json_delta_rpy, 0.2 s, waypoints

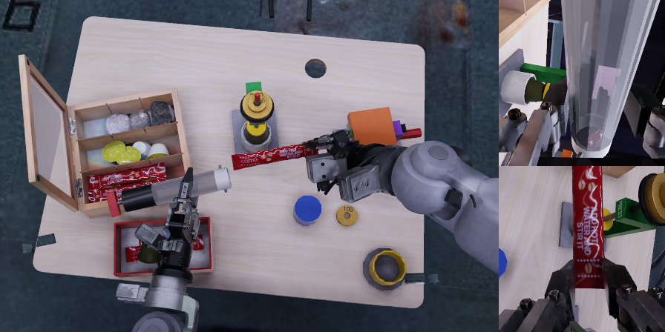R 500 -83 186, 35 50 -79, 78 30 54, 25. L 437 125 164, 99 -5 -9, 9 13 99, 40. Camera 169 -5 1165, 29 3 -96, 9 -100 0

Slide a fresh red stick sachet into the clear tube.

{"right": {"position": {"x": 0.2, "y": 0.0, "z": 0.2}, "rotation": {"roll": 0.1, "pitch": 0.0, "yaw": 0.0}, "grip": 0.00}, "left": {"position": {"x": -0.3, "y": 0.0, "z": -1.7}, "rotation": {"roll": -0.2, "pitch": 0.3, "yaw": 0.1}, "grip": 0.00}}
